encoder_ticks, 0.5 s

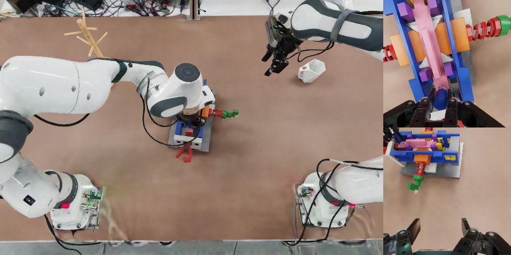R joints 15 -6 5 -128 25 120 -82, 447 -274 272, -13 33 -94, 99 1 -14, 70. L joints -38 13 -25 -124 3 134 -43, 243 31 159, -6 0 -100, -37 -93 2, 21. Camera -86 22 1039, 34 0 -94, -1 -100 0
2220,1984,2102,590,2333,3415,1118,70,1615,2190,1758,640,2078,3575,1563,21

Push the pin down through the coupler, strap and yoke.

2220,1984,2102,590,2333,3415,1118,70,1599,2213,1769,630,2122,3604,1524,0
